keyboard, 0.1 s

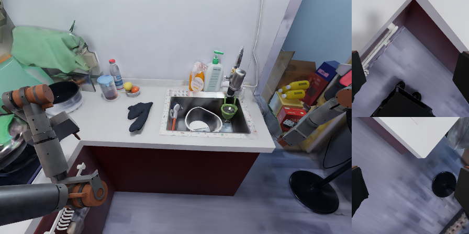R 458 545 433, 1 96 30, 78 -20 60, 72. L -456 565 427, -2 97 24, 76 -14 64, 72. Base. Camera 905, -1 70 71, 100 1 0

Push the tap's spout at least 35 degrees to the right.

B 4 -2 -0.1
